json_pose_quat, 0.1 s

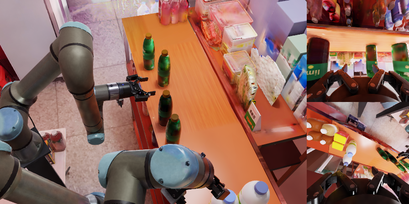R 381 -365 805, 49 2 -87, 0 100 2, 88. L 611 183 483, 94 -27 -22, 28 96 0, 87. Camera 79 -512 1539, 37 47 -80, 79 -62 0
{"right": {"position": [0.381, -0.365, 0.805], "rotation": [0.252, 0.000, 0.968, 0.008], "gripper": 0.088}, "left": {"position": [0.611, 0.183, 0.483], "rotation": [0.618, 0.111, 0.773, -0.087], "gripper": 0.087}}

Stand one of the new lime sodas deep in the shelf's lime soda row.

{"left": {"position": [0.640, 0.238, 0.437], "rotation": [0.623, 0.062, 0.778, -0.049], "gripper": 0.088}}
